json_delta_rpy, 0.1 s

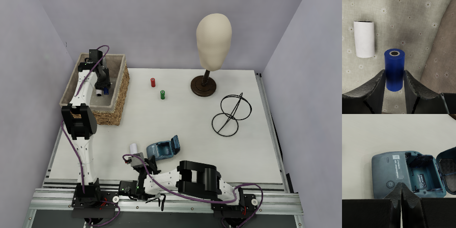R 183 61 57, 98 -3 -20, 6 -89 44, 0. L 553 338 101, 47 11 -88, 19 -98 -2, 25. Camera -134 -28 991, 51 1 -86, 2 -100 0

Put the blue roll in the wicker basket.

{"left": {"position": {"x": 0.7, "y": 0.0, "z": -6.7}, "rotation": {"roll": -0.2, "pitch": -0.1, "yaw": 0.1}, "grip": 0.11}}
